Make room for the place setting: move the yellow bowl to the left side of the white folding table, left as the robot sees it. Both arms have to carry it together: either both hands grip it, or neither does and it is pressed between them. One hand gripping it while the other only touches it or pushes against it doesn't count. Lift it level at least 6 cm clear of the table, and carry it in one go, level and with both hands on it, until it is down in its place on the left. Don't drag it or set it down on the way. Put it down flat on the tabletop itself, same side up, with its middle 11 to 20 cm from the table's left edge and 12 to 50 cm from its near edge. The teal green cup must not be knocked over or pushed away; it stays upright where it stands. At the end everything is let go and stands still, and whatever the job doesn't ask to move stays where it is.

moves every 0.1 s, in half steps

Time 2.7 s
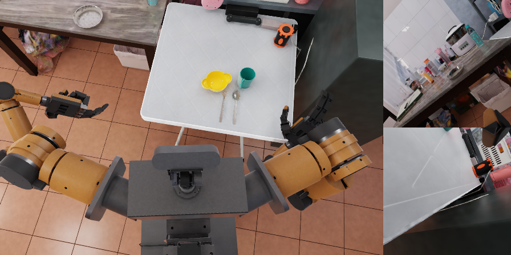C568 R630803398497536593407534484150e633797305 L363802418494535594600501506151e326787340

R491496503498492499500 L515504506495496497500
R481492507498486496500 L528508512492494494500
R466484511494474494500 L555512523486488488500e503498509
R449478514493462493500 L576516530477482484500e513500516
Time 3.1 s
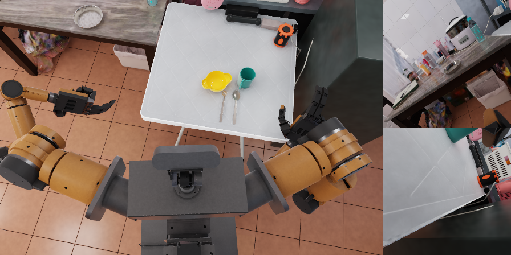C568 R623800401483540590412536468150e639794302 L372805422489545589599495515151e329787343

R438474513491456492500 L587518528472484484500
R431472516490454491500 L597514534472482481500
R428470514488454489500 L600510534471480483500
R423470513488454489500 L600508531471480483500
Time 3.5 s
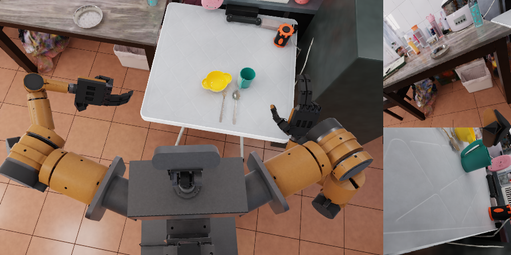C568 R607794404456550575433537436150e655787301 L393809429483566573594488533151e341789351

R418470514486454488500 L601508532471482483500
R414470517486456485500 L602508531468482483500
R408474518486458485500 L601504530467480485500
R403476522482458483500 L602502528468480486500
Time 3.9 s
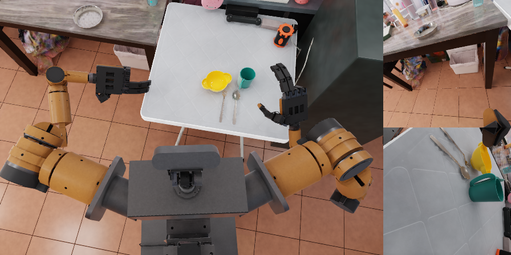C568 R586789409441564549463532413150e668780308 L415811436482585550585488551151e356790359

R423484521485466483500 L586500522475484488500
R443492517490476483500 L568500517480488491500
R462496513493486488500 L545500511487492494500
R480498508496492492500 L529498507491496496500
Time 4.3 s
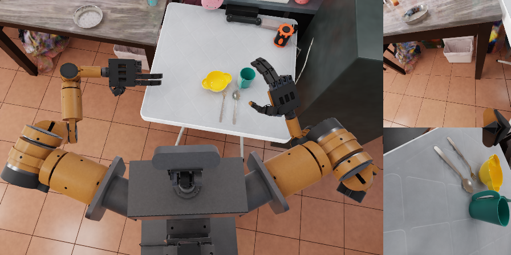C568 R575788412442574534481528406150e674777317 L427811439483592536580491560151e366788363

R489500505498496496500 L515500503
L504498501
hold
hold
R493504503497496493500 L515502503497498498500
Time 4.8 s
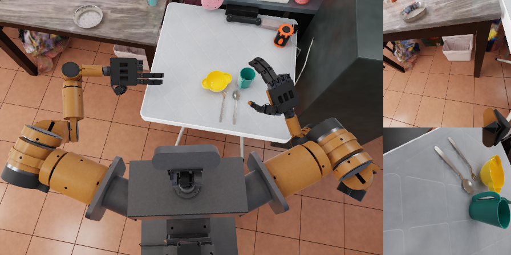C568 R574788412443575532483527405150e674777319 L429811440484593534579492561151e368788364

R487510508495494487500 L527502506491494496500
R480520515490490476500 L551502510482488495500
R475530519486486467500 L570502514477486492500
R482534519488484461500 L582500514475484490500
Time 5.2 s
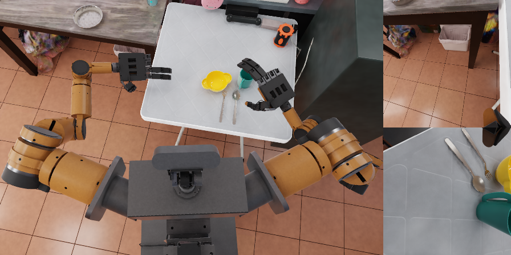C568 R569795416459589520497521402150e677775325 L441812442486597517572498569151e377785367

R488538518488484458500 L589500514472482491500
R499534512489486456500 L590500513471482493500
R506532506489486456500 L590498513471482493500
R513526499490484457500 L590498513472482491500
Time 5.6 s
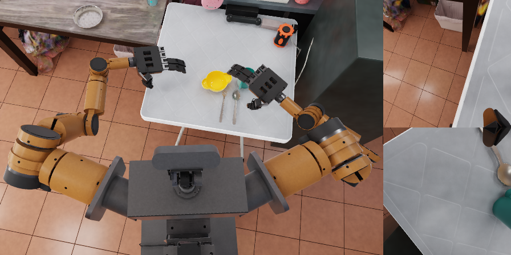C568 R570804417493599508516509402150e675776331 L461813445491599493561511578151e390780369

R518520491491482460500e416582477 L590498510471480493500
R522512486492486466500e452542518 L583498503473480494500
R528508487499486463500 L576500498476482493500
R522514488500488468500 L561508493485490497500
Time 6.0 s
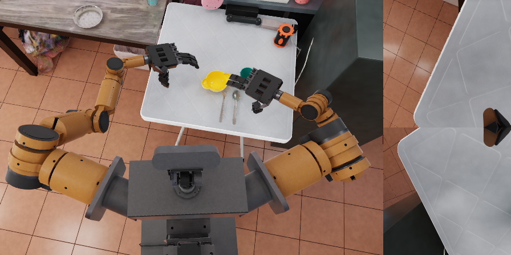C568 R575809413522598503528497404150e666785333 L478813446498596472550525583151e401774370

R516518491498490477500 L546510485
R509520494499494487500 L532510485
R504520498 L519508489
R501514498 L508504496e491506499
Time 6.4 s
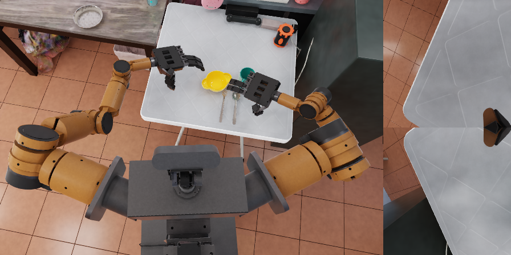C568 R577813412529596504531494405150e667784336 L485815444498596472550525583151e404773369

R500504500 Le489504502
hold
hold
hold
R500506500501500503500 L501506498498498499500
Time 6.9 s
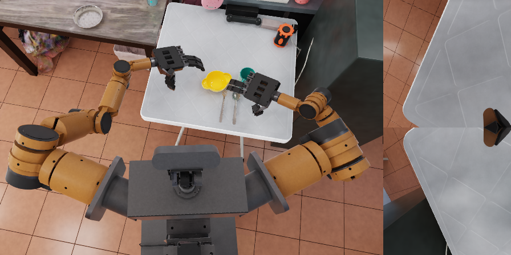C568 R577813412529596504531495405150e667784335 L484815444498596471550526583151e403774369

R498514499 L502514497
R499524497 L503526495
R500528500 L505532496
R500528500 L506534494
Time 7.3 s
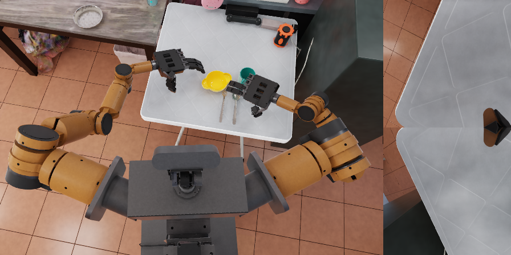C568 R577818412528596504531495405150e667784333 L485821443499596471550526583151e404774368

R497526501 L506534494
R493520503 L506524494e492502502
R491516506 L507514493e490504500
R490510508 L507512493
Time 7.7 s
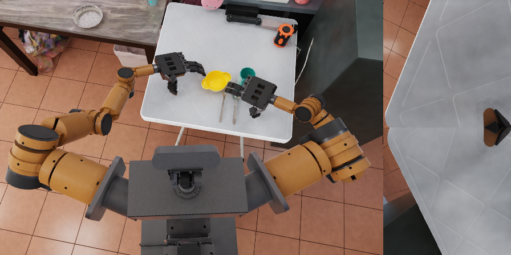C568 R576822413528596504531495405150e666784333 L487826442499596471549526583151e404774368

R491506506 L510508492
R492502504 L507504493
R492500504 L506502494
R494500506 L505500496
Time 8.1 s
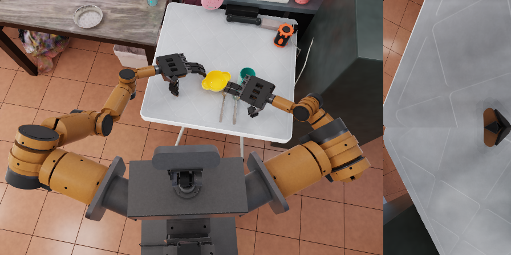C568 R574823414528596504531495405150e665785334 L488827441499596471549526583151e404774367

R495500504 L505500496
L502502497e489502502
Le489502502
hold
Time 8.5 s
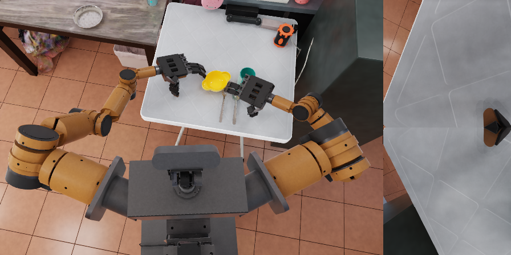C568 R574823415528596504531495405150e664786335 L489827440499596471549526583151e403775367

hold
hold
hold
hold
R499496502 L502496497
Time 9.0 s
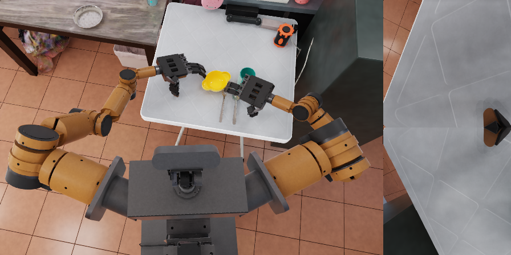C568 R574823415528596504531494405150e664786335 L489827440499596471549526583151e403775367

R495490504 L505492496
R495478504 L504482498
R498468503 L501470498
R498456503 L498458499
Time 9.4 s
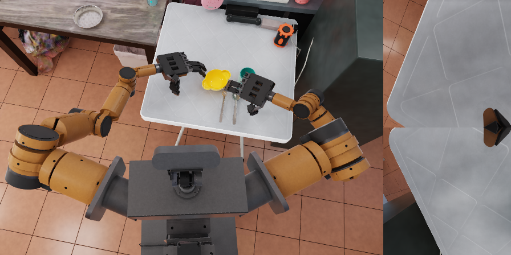C568 R573818415528596503531494405149e662786337 L489821440499596470549526583151e402775367

R495444504 L497448501
R490442508 L492446502e471504511
R486442510 L487446501502498501500e468506512
R483454510502498501500 L480460501
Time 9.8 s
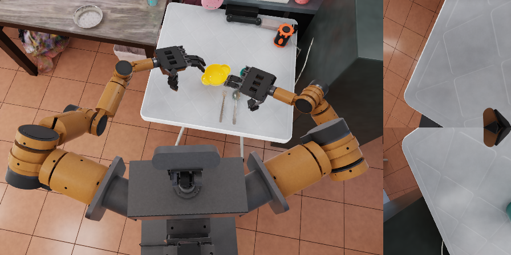C568 R571806416528596503531494405149e659787345 L487809440499596471548526584151e397776369

R481466514 L477472502
R483478510500498500500 L483482500500498500500
R484486509e495494525 L487490501
R492494504 L493496500
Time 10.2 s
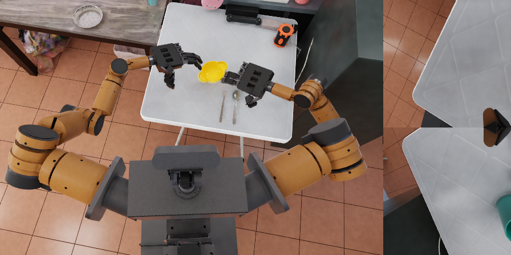C568 R567802418528596504533494406148e657786351 L484805440499596471547526584151e394777370

hold
hold
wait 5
R491498503500498500500 L491500499
R483498508 L482500498500498500500
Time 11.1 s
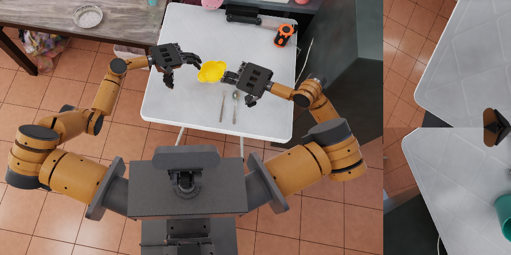C568 R566802419528596504533494406148e655786353 L482805440499596471547526584151e393778369

R468500515500496500500 L468502500500494500500
R456500519500494500500 L454502503
R444498525502492501500 L440502503500494500500
R437498530502492501500 L433502503500492500500
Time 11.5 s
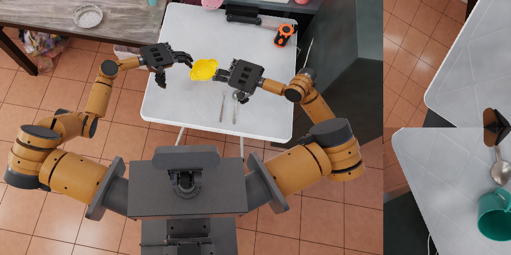C568 R556802423528596506538494408149e648785360 L471805441501596471543526587151e386782367

R435498528500492500500 L430504503500492500500
R434496530500492500500 L432504505500492500500
R432496529500492500500 L432504505500492500500
R433498527500492500500 L433502503500492500500
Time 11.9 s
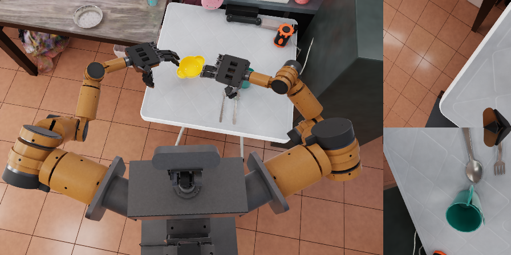C568 R541802430528596507544494410149e637784369 L455805443503596471537526589151e376786365

R435504528499492502500 L433508503500494500500e471516483
R435510528500492500500e459482532 L433514503500494500500e473516482
R444528522500494500500e466488518 L447530503500494500500
R456544519500494500500 L457548502500494500500
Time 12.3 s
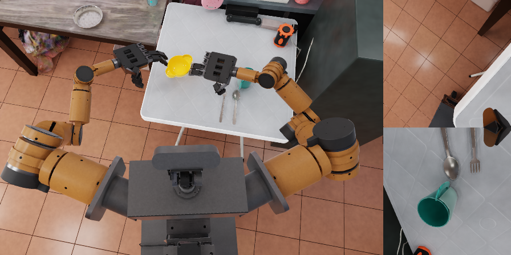C568 R528807436527596509549495413149e628781374 L442810444504596472532525591151e370790360

R472550510 L474552499
R485550504 L488554497
R494548501 L498546496
R499542497 L503540495
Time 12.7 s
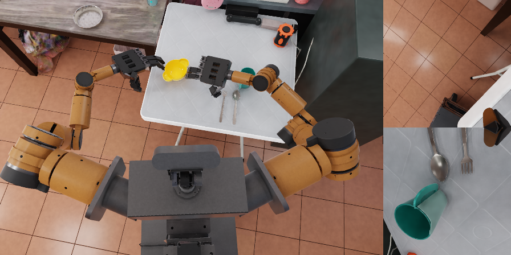C568 R526817437527596509549494413149e625784372 L439821444505596472531525592151e370792357

R499530497 L503530495
R498520499 L502520497
R498514499 L502514497
R499512497 L502510497
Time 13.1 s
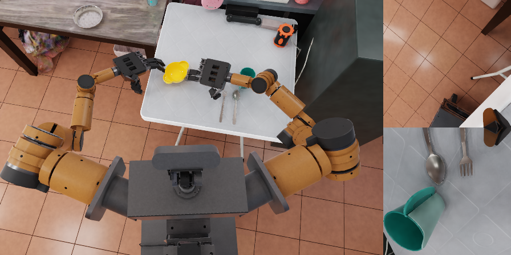C568 R525822437527596509549494413149e625785370 L439826444505596472531525592151e371793355

R501508498 L503508499
R501506498 L503506499
hold
hold
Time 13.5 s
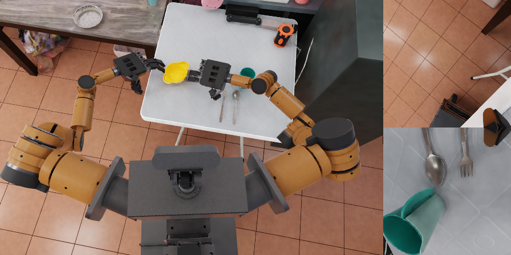C568 R526823437527596509549494413150e625786369 L439827444505596472531525592151e371793355

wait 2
R504500498 L497498501
R509500497 L492500502
R516500494 L487498505
R521500490 L482498509
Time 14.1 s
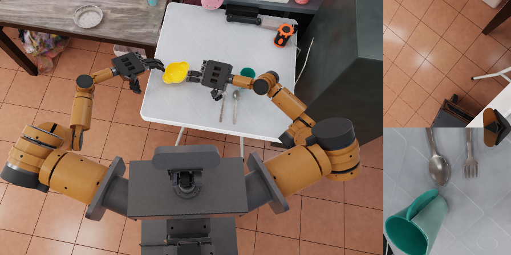C568 R528822435527596509549494413150e627786368 L436827445505596472532525591151e370792356

R527488489 L476486510
R527476489 L475474512
R522458493 L481458511
R518444495 L486442507
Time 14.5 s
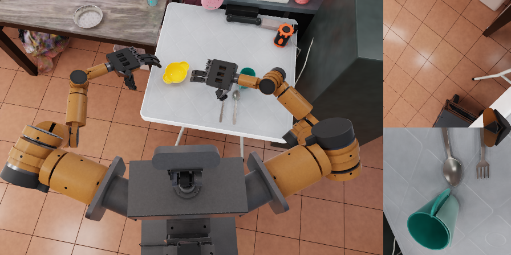C568 R533815433527596508549493413150e632785369 L432819447505596471531526591151e366790360

R513438499 L489438505
R507436500 L494438506
R504452501 L495454504
R503468502 L499470502
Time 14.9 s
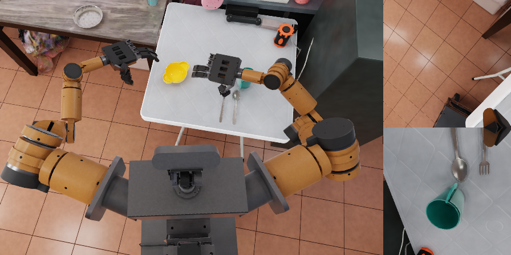C568 R535804432527596509549494413150e633782373 L430808448505596471531526591151e363788363

R502484501 L500484500
R500496500 L501496498
hold
hold
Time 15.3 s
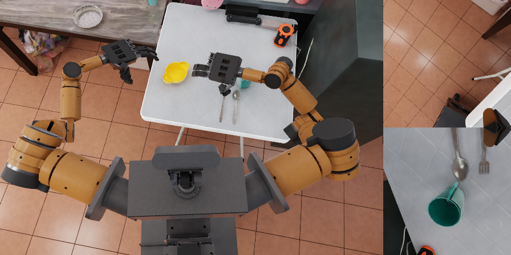C568 R535803432527596509549494413150e633781373 L430807448505596472531525592151e363787364

hold
hold
hold
hold
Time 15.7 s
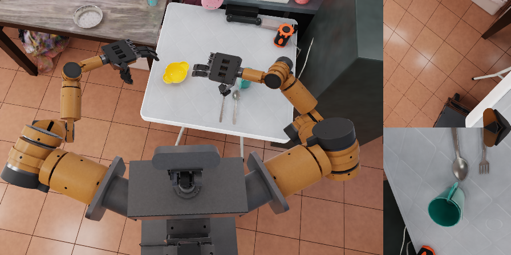C568 R535803432527596509549494413150e633781373 L430807448505596472532525591151e363787364

hold
hold
hold
hold
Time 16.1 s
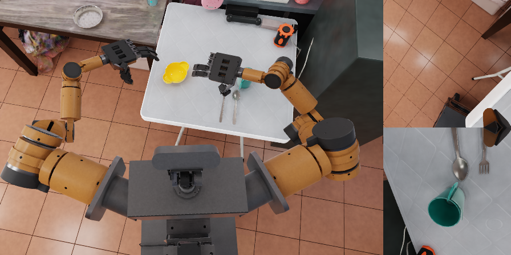C568 R535803432527596509549494413150e633781373 L430807448505596472532525591151e363787364

hold
hold
hold
hold
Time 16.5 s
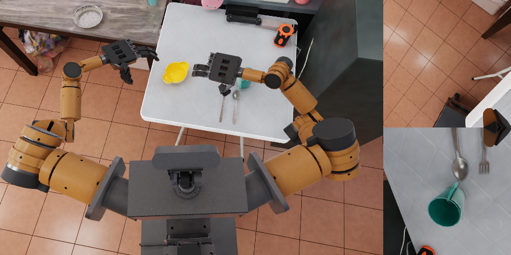C568 R535803432527596509549494413150e633781373 L430807448505596472532525591151e363787364

done
